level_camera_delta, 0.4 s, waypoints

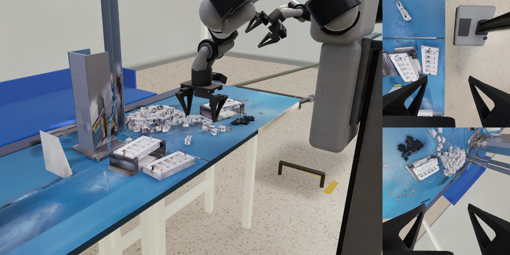R 250 210 1512, -73 69 2, -65 -67 -36, 89. L 30 356 1010, 0 100 -1, 82 0 -57, 89. Camera 537, 0 36 93, 100 -1 0

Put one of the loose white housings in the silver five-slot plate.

R373550460473483504499 L500500500500500500499
